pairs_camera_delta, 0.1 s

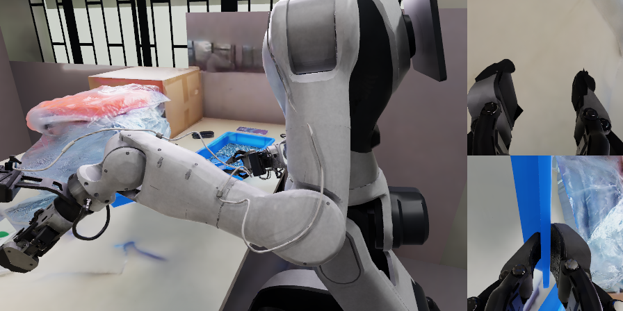R -32 41 972, -97 22 -10, -23 -97 8, 8. L -373 164 532, -78 63 -1, -31 -37 87, 51. Camera 534, 0 -92 -39

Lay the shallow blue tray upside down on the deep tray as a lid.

R: position x=+1 y=-7 z=+7 rotation rx=-8.7 ry=+2.9 rz=+0.6 grip=-8 | L: position x=+0 y=+0 z=+0 rotation rx=+0.0 ry=+0.0 rz=+0.0 grip=+1
